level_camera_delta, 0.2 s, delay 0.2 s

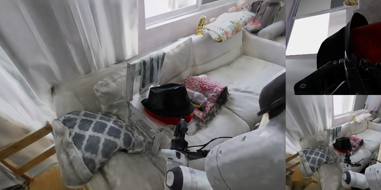R 152 553 427, 23 -28 93, -14 94 31, 4. Camera 847, -4 68 73, 100 6 0

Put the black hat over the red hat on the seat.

R499517503495500499543
